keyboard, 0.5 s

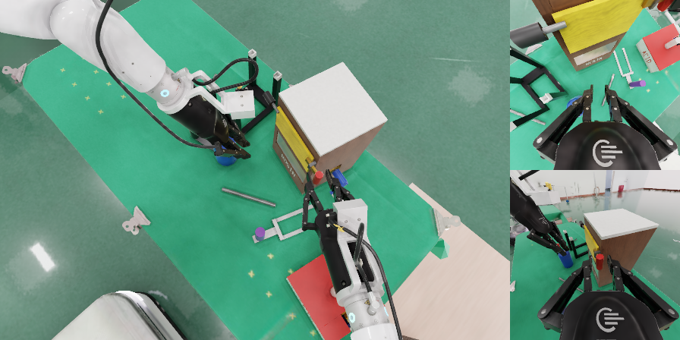R 128 646 220, -15 34 93, 99 0 16, 35. L -24 722 314, 49 87 -7, 5 -11 -99, 27. Camera 895, 0 94 34, 100 0 0

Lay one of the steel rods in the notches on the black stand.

L> a13 f59 s32 i4 e12 l1 x1
